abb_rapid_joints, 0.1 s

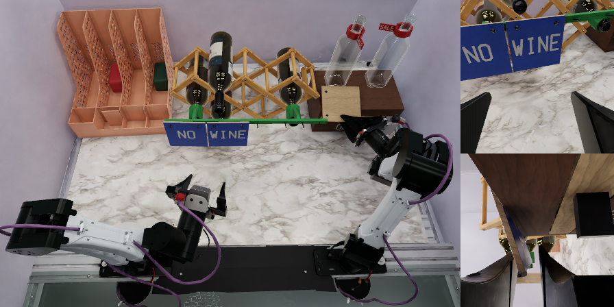R joints -27 114 37 75 -55 91, 416 -332 118, 88 48 -2, -4 3 -100, 20. L joints -94 58 13 68 -77 22, 159 97 209, 96 -25 9, -25 -97 0, 86. Camera -170 42 941, 49 -1 -87, -1 -100 0
T_ROB_R: MoveAbsJ [-27.3,114.1,37.1,75.0,-54.5,90.6], vmax, fine, tool0;
T_ROB_R: g_MoveTo 19.6;
T_ROB_L: MoveAbsJ [-94.3,57.8,12.8,68.5,-77.0,22.4], vmax, fine, tool0;
T_ROB_L: g_MoveTo 85.9;

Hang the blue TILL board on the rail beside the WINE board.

T_ROB_R: MoveAbsJ [-26.9,112.3,37.1,75.6,-54.2,91.0], vmax, fine, tool0;
T_ROB_R: g_MoveTo 0.0;
T_ROB_L: g_MoveTo 85.7;
